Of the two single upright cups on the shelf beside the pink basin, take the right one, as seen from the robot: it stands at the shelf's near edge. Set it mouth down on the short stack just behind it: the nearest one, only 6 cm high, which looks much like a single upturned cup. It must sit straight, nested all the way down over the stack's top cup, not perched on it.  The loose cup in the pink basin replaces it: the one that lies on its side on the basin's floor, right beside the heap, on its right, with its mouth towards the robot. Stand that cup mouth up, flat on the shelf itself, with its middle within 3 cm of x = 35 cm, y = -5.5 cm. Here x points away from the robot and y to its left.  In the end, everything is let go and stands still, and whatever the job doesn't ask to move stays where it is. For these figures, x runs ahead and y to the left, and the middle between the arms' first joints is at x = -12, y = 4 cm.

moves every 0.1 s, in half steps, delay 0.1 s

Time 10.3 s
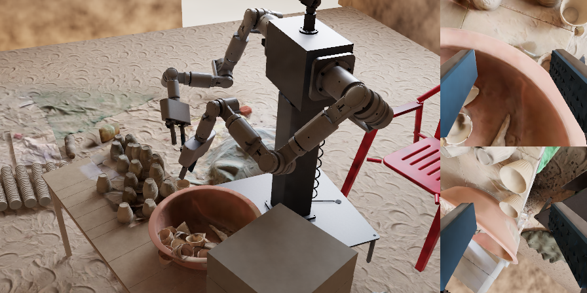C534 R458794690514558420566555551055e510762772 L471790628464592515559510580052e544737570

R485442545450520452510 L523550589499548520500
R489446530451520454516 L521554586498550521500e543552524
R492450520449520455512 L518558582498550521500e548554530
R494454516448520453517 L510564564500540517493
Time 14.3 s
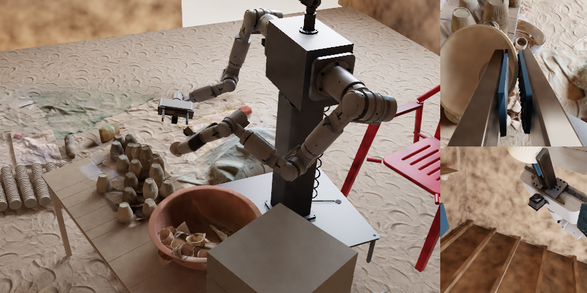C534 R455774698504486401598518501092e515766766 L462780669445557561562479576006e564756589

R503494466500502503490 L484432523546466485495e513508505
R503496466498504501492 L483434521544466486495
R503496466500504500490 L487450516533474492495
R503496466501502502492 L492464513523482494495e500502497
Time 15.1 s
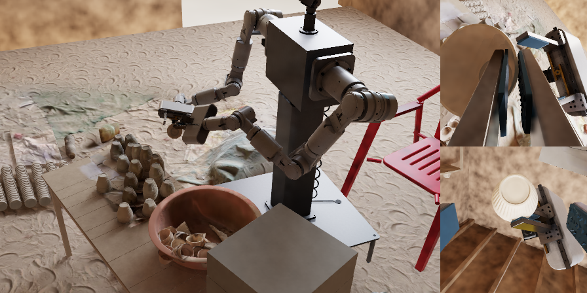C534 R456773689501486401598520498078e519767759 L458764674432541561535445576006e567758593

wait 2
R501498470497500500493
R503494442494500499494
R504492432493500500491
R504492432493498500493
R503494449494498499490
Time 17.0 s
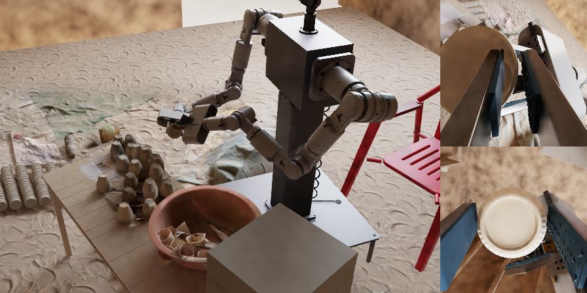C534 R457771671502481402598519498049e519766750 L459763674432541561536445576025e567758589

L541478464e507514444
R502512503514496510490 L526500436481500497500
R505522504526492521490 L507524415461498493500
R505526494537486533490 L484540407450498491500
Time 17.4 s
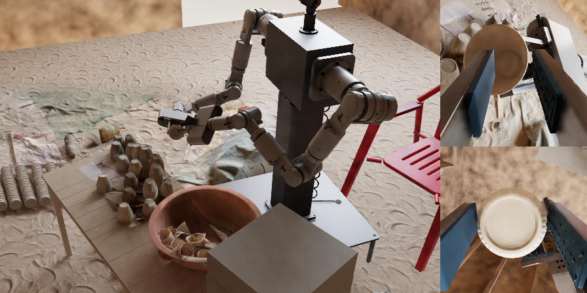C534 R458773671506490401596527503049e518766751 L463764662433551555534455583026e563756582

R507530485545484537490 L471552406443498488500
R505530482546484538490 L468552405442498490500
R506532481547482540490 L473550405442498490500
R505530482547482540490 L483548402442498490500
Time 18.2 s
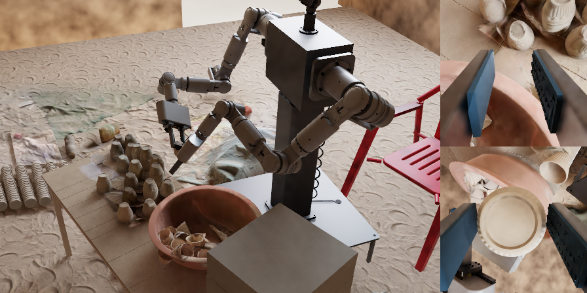C534 R461787664514563423563554556049e506760754 L458785618444582490530531590026e547741578

R503528483546484541490 L545538390443496488506
R502526482545484540490 L548546398449498489505
R502526482546482538490 L546552409454498490500
R503524481547482540490 L541568440471498493500
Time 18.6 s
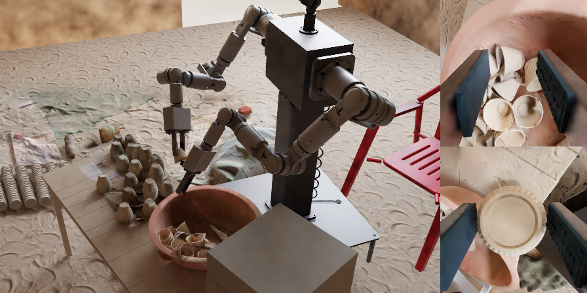C534 R461794661499588452539544580049e500754746 L468794596451576458532561573034e551746581

R503524481547482540490 L534576469485500496500
R503524481546482538490 L527572486493500497500
R503522481545482540490 L520564493
R503522481545484540490 L509534499e534526518
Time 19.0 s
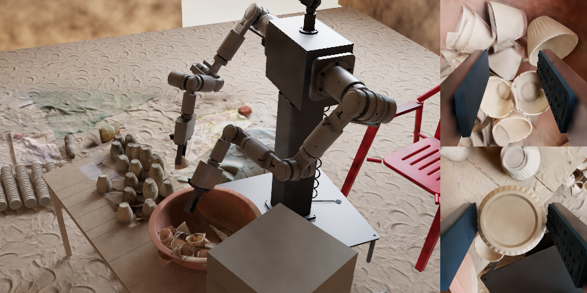C534 R462800658477596483518521596048e499747731 L474809592453574452533565568034e559753583

R502520479545484540490 L503510500e530520525
R503512483530488525490 L502502503
R502504489516492513490
R499500496507496507490
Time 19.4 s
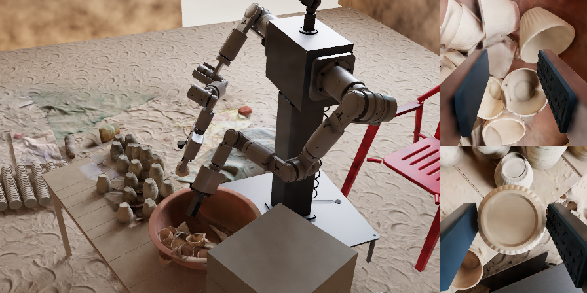C534 R462803655459591503507499600048e503742719 L475810591453574452533565568034e563756586

Le510506510
Le511506512
hold
hold
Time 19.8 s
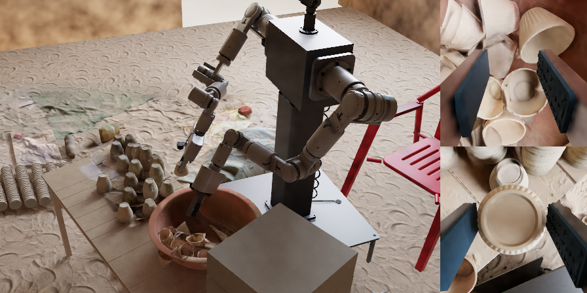C534 R462803655458591504507499600048e503741718 L475810591453574452533565568034e563756586

hold
hold
R471510501 L489526491494508499491
R440520501 L480552482489516498491
R430532500 L481548479491512497493
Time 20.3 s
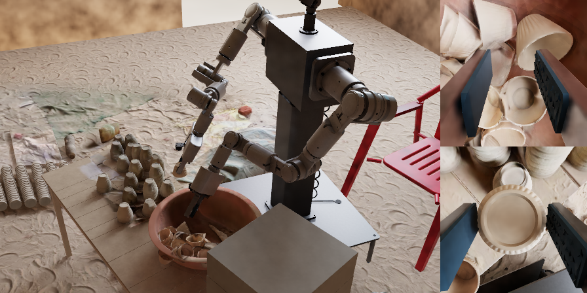C534 R457805654458591503506499600048e502740718 L473816590451573452537567564027e563756586

R431542502 L480536482494506499500e505502511
R460552501 L480528482e506502515
R483556500 L484528484
R496552501 L490514490
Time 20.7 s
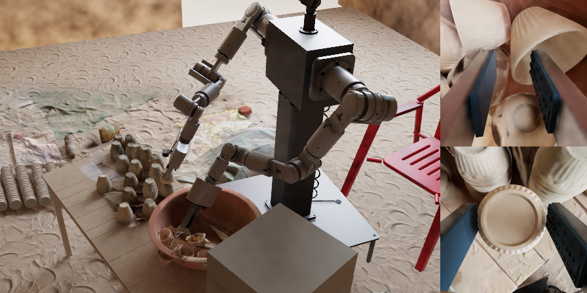C534 R446817656458590504507499600048e501738717 L469823586450572451540569560024e564757586

R500542497 L496502498
R502532499
R500522500
R500512500 Le506502513
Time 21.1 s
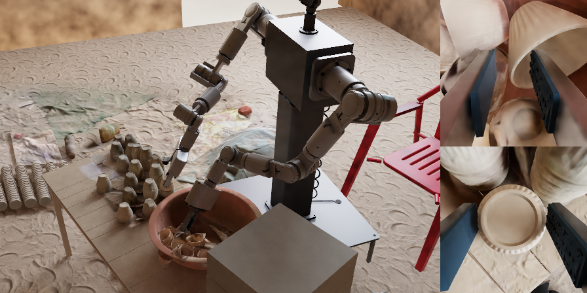C534 R447823655458590504506499600048e502739716 L469823585450572451540569560024e564756586

Re493492497 Le506502513
Re493492497
hold
hold
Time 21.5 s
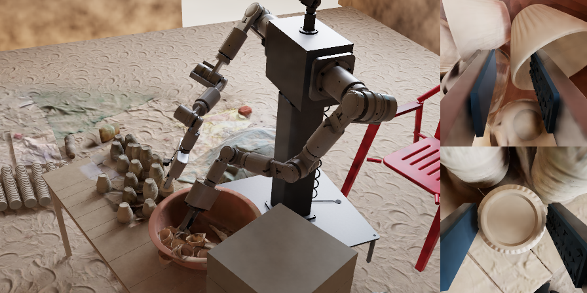C534 R447823655458591504506499600048e502738716 L468823585450572451539569561024e564757587

hold
hold
hold
hold
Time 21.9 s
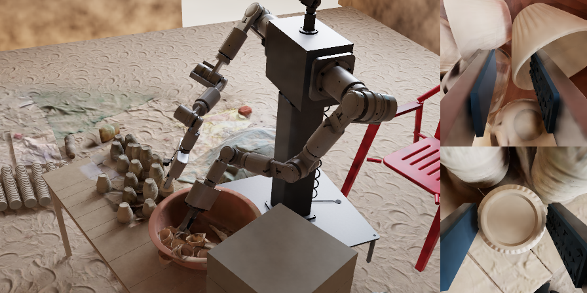C534 R447823655458591504506499600048e502738716 L468823585450572451539569561024e564757587

R500498500501500502514 L500500500500500500477
R500498500501500502509 L500500500500500500477
L500500500500500500487
hold
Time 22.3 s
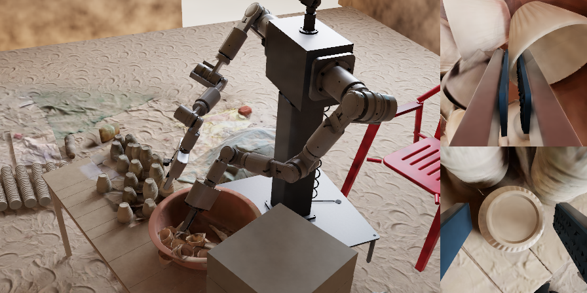C534 R447823655457590504506499600057e502738716 L468823585450572451539569561005e565757587

R503466500 L509468506
R507436500 L518438512
R509418513500494500500 L522418521507490500496
R511410529500488500500 L523408530516480501496
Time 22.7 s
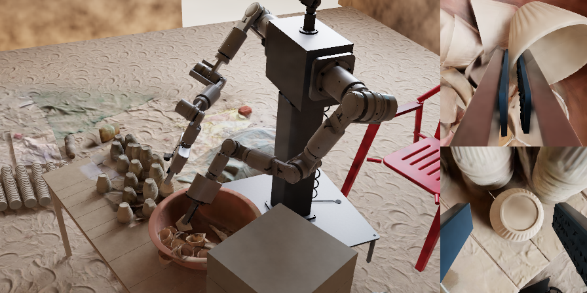C534 R449811655457590502505500600057e499739721 L472812588452573451538568563005e563755588

R507426559500472500516 L510414549531460503496
R506446581500458500516 L501426558542444505496
R504462600502454499521 L491428560542442505496
R502464601502452499514 L490436556544440504496
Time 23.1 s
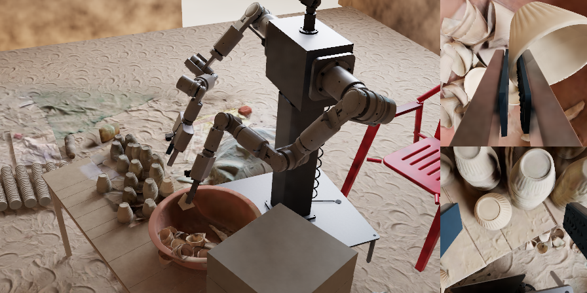C534 R450797669458590490477500597081e490741741 L473796600466584458507546588005e550742589

R501472585500460500514 L488446557545440505496
R501478568500468500508 L491456560545442505496
R501488536500484500500 L495470562544442504496
R498498511e487484516 L495478562544440504496
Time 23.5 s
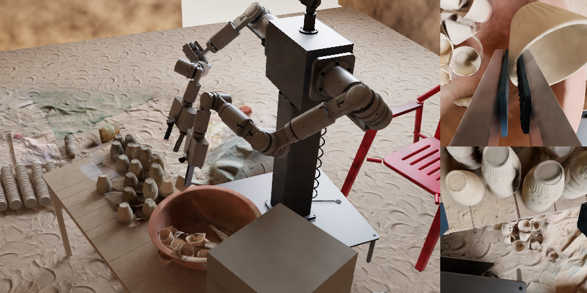C534 R450793683462591481455499589094e484739762 L471787615480596479457510590005e536723584

Re488484504 L496490564547440504496
L497502566547442504496
L498516567547440504496
L499522569545438505496
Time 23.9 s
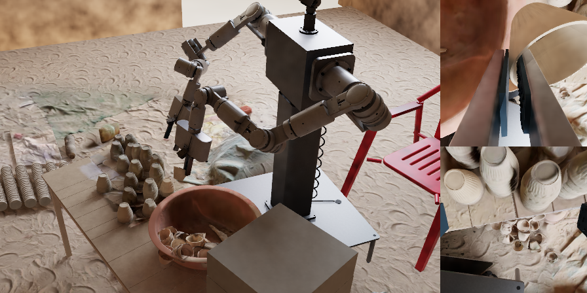C534 R451793682462591481454500589094e482738763 L470787627481598501425485564005e537724584

L500528570547438504496
L499532569544442504496
Re490486502 L499538569547440504496e549572500
Re488484504 L501542568547440504496e556574500
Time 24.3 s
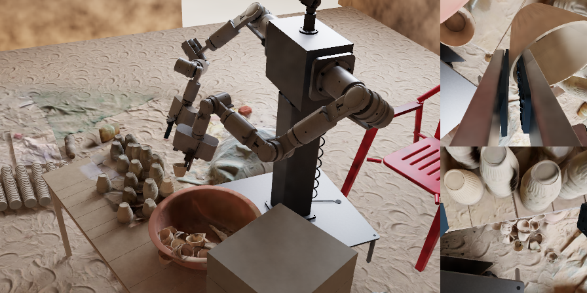C534 R451793682462591481454500589094e482737763 L469795644469592526406467507005e548740586

L500558559541444503496
L498570557539448504496
L498584543534458503496
L498594528526468502496
